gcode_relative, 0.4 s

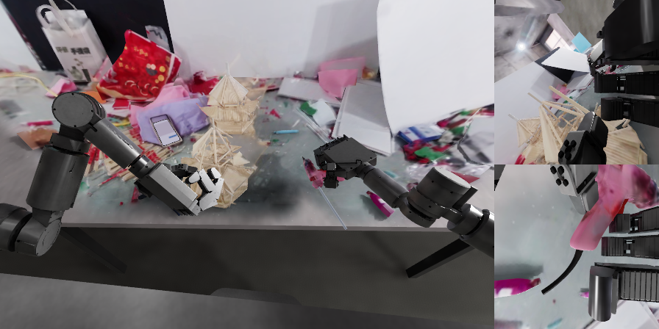R 542 -207 80, 0 1 -100, -100 5 0, 23, tips -60 -75 128, -67 -110 133, -36 -112 120, -6 -90 64. L 411 148 218, 94 -29 -19, -34 -88 -34, 1, tips -58 99 109, -54 107 107, -27 120 112, -11 105 33. Base. Head 5 50. Camera 61 6 679, 64 7 -77, 9 -100 -1

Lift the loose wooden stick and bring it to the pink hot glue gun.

T1 G91 G1 X2.5 Y-0.7 Z-22.8 A0.0 B0.0 C0.0 S10.1
T2 G91 G1 X8.5 Y10.7 Z11.5 A-1.0 B0.3 C-4.2 S0.3
